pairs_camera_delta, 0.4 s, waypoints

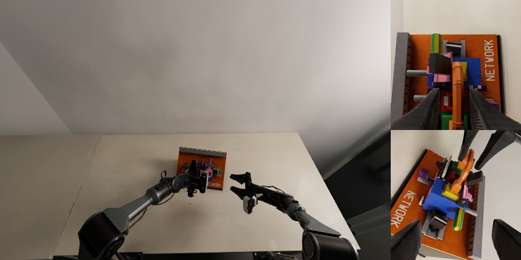R 173 245 790, -80 -17 58, -12 -90 -42, 70. L 28 220 817, 55 7 83, -12 99 0, 29. Camera 926, 2 -67 -74

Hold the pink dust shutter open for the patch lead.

R: position x=+0 y=+0 z=+0 rotation rx=-0.1 ry=+0.1 rz=+0.0 grip=+1 | L: position x=-28 y=+0 z=-24 rotation rx=-4.1 ry=-0.9 rz=-2.4 grip=+2
